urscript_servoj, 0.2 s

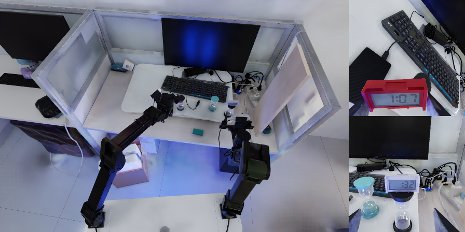R joints -18 100 31 74 -11 1, 442 -405 177, 99 -11 1, -11 -99 2, 81. L joints -40 135 126 -24 -24 -62, 545 -56 193, 83 -18 -53, 25 -74 63, 62. Camera -103 -49 989, 57 -3 -82, -6 -100 0
servoj([-0.3145, 1.7501, 0.5342, 1.2885, -0.1835, 0.0095]) # right
rq_move(20) # right
servoj([-0.6948, 2.3594, 2.2045, -0.4121, -0.4149, -1.0839]) # left
rq_move(75) # left

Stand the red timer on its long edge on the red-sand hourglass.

rq_move(19) # right
servoj([-0.7142, 2.3982, 2.2159, -0.2702, -0.4684, -0.8600]) # left
rq_move(116) # left
